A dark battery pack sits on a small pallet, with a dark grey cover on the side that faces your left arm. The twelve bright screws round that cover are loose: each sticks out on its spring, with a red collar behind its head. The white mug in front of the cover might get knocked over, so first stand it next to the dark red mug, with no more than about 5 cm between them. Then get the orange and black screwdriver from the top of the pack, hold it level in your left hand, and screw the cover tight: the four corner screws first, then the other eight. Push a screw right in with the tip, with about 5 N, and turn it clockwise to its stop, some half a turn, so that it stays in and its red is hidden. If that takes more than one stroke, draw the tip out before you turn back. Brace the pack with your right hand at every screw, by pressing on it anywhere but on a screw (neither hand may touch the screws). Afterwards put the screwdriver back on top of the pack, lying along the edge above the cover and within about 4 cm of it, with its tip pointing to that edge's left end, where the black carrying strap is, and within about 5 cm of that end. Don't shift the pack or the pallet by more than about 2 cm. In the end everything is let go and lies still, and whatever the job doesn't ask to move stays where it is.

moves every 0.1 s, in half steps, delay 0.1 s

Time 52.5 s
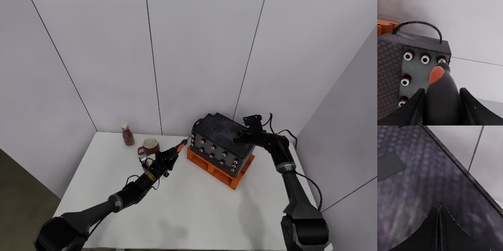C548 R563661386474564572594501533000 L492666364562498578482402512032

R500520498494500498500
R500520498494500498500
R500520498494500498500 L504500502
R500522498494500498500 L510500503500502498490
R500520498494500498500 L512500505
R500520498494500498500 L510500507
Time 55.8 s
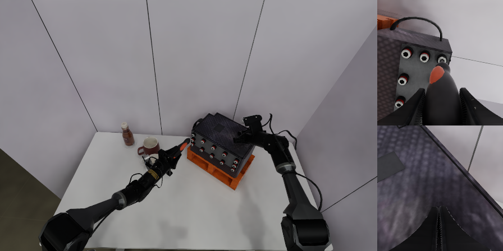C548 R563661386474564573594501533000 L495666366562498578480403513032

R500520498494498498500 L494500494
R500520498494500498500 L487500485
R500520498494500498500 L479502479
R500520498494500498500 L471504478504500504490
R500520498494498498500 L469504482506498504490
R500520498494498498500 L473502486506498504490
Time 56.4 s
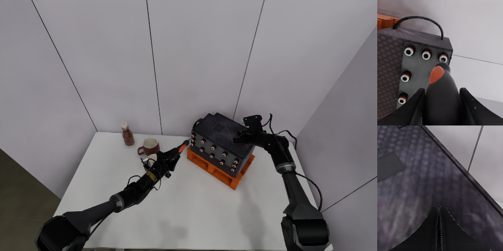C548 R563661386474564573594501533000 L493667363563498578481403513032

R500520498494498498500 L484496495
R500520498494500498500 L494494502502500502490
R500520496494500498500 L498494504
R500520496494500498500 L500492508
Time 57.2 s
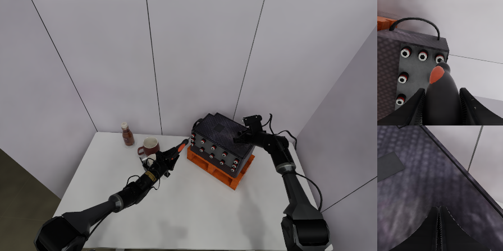C548 R563661386474563573595501533000 L493666364563497578481402511032

R500520498492498498500 L496504502
R500520498494498498500 L496504502
R500518498494500498500 L496504502
R500518498494500498500 L496504502
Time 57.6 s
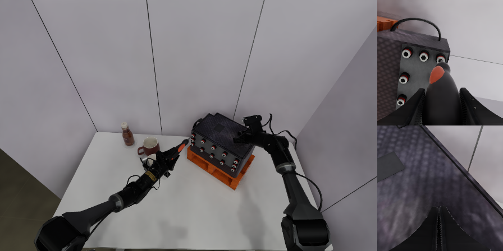C548 R563661386474563573595501533000 L493666364563498578481403512032

R500520498492498498500 L496502500
R500520498494498498500
R500520498494498498500
R500518498494500498500 L500500502
R500520496494498498500 L504500504
R500520498492498498500 L506500506
R500520498492498498500 L508500508
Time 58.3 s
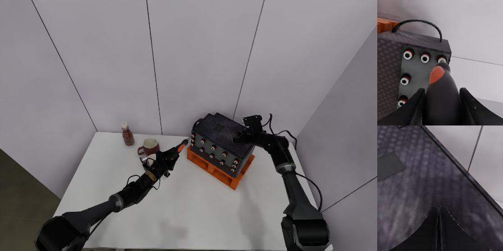C548 R563661386474563573595501533000 L492666365562498579482402512032

R500520496494498498500 L508500506
R500518498494500498500 L508500502
R500518498494500498500 L506500500
R500520498492498498500 L506500500
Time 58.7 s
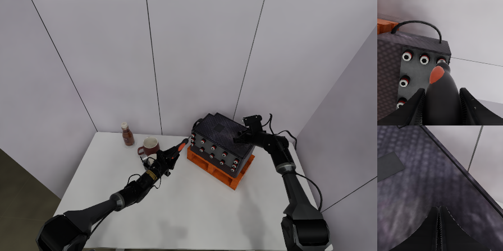C548 R563661386474563573595501533000 L493666365562498579482402512032

R500520498494498498500 L506500500
R500520496494498498500 L506500500
R500518498494500498500 L504500500
R500520498492498498500 L504500498
R500520498492498498500
R500520496494498498500 L504500498500502500490
R500518498494500498500 L504500498
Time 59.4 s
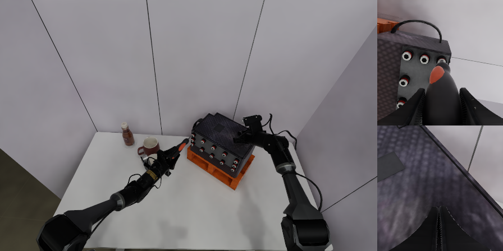C548 R563661386474563573595501533000 L493666365562498578482402512032

R500518498494500498500 L504500498
R500520498494498498500 L504500498500502498490
R500520498494498498500 L504500498
R500520498494498498500 L504500498
R500520498492498498500 L504500498
R500520498492498498500 L504500498500502500490
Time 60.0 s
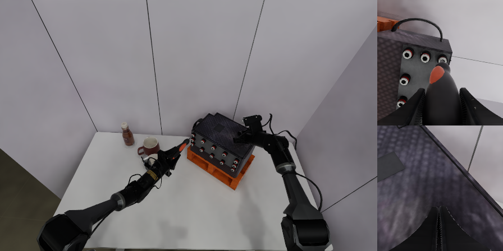C548 R563661386474563573595501533000 L494666365562498578481403513032

R500520496494498498500 L504500498
R500518498494500498500 L504502498
R500518498494500498500 L506500502
R500520498492498498500 L506500506500502498490
R500520498494498498500 L506500506
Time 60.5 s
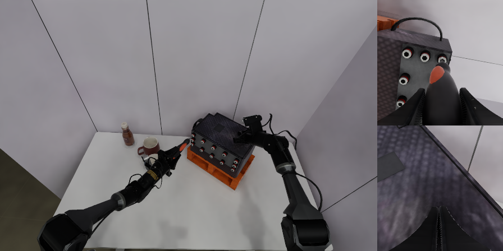C548 R563661386474563573595501533000 L494666365563498578481403513032

R500520498494498498500 L504500506
R500520498494500498500
R500520496492498498500
R500518498494498498500
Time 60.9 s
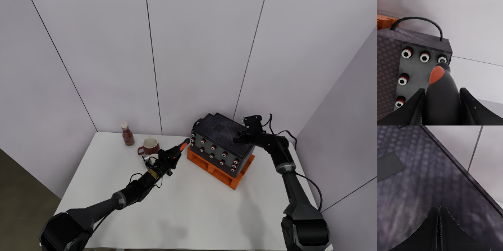C548 R563661386474563573595501533000 L495666366563498578480403514032

R500518498494498498500
R500518498494500498500
R500518498494500498500
R500518498494500498500
R500518498494498498500
R500518498494498498500 L502500502530498538490
R500518498494498498500 L504500502559496577490
R500518498494500498500 L504500502583494607490
R500518498494500498500 L502500502589494619490
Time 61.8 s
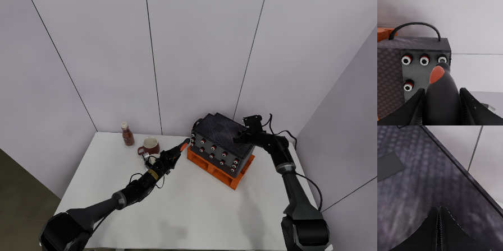C548 R563661386474563573595501533000 L495666366563499578518403484032

R500518498494500498500 L502500502591494621490
R500518498494498498500 L502500502591494621490
R500518498494498498500 L504500502591494621490
R500518498494498498500 L504500502591494621490
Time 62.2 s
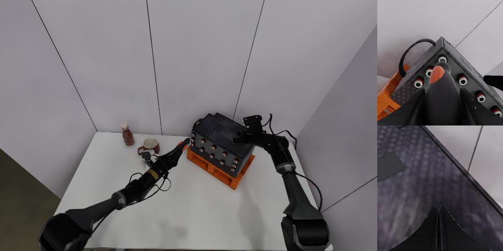C548 R563661386474563573595501533000 L495666366562500578569454445032

R500518498494500498500 L504500502589492621490
R500518498494500498500 L504500502589492621490
R500518498494500498500 L504500502589492621490
R500518498494498498500 L504500502589494619490
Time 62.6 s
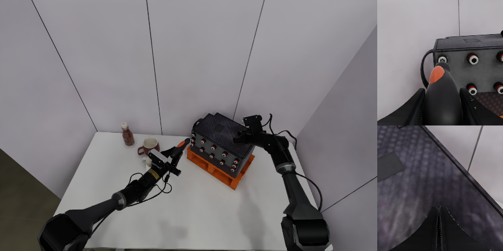C548 R563661386474563573595501533000 L495666366560501580577526441032

R500518498494498498500 L504500502589494619490
R500518498494498498500 L504500502587494619490
R500518498494500498500 L504500502589492617490
R500518498494500498500 L504500502589492617490
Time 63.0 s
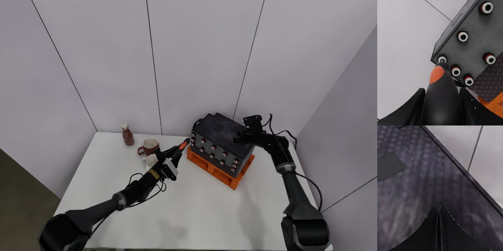C548 R563661386474563573595501533000 L495666366559500581528593479032

R500518498494500498500 L504502502589492617490
R500518498494498498500 L504500502589494617490
R500518498494498498500 L502502502561496578490
R500518498494498498500 L502502502532498540490
